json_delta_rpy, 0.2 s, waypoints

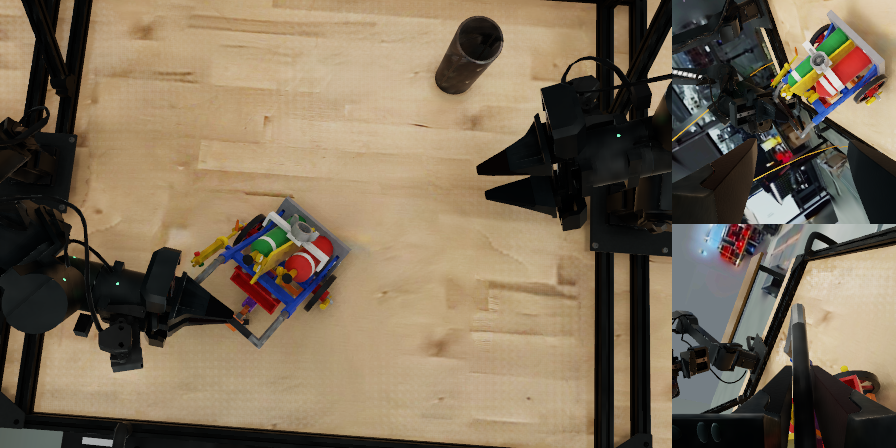R 195 -114 166, 16 96 -24, 38 -28 -88, 10. L 27 183 245, 21 -90 -39, 34 44 -83, 47. Camera 148 21 756, -12 -1 -99, -7 100 0

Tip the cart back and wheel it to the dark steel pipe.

{"right": {"position": {"x": 8.0, "y": -6.6, "z": -9.3}, "rotation": {"roll": 2.9, "pitch": 3.8, "yaw": 0.5}, "grip": 0.00}, "left": {"position": {"x": 0.1, "y": -0.1, "z": 0.2}, "grip": 0.60}}
